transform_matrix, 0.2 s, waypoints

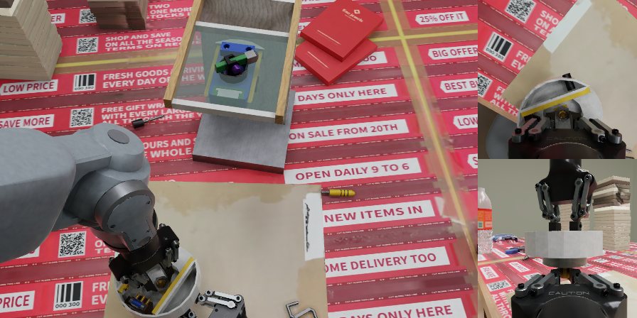R 369 107 66, 60 80 -4, 80 -60 0, 15. L 373 111 92, -8 -8 -99, 51 -86 3, 22. Camera 126 24 840, 51 -6 -86, -11 -99 0
right matrix: 0.023 0.801 0.598 0.369 0.029 -0.598 0.801 0.107 0.999 -0.001 -0.037 0.066; gripper: 0.015
left matrix: 0.855 0.514 -0.076 0.373 0.509 -0.857 -0.078 0.111 -0.105 0.028 -0.994 0.092; gripper: 0.022

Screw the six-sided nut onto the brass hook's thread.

right matrix: 0.025 0.801 0.598 0.370 0.032 -0.599 0.800 0.105 0.999 -0.001 -0.040 0.063; gripper: 0.000
left matrix: 0.855 0.513 -0.076 0.373 0.508 -0.858 -0.079 0.111 -0.106 0.029 -0.994 0.092; gripper: 0.020
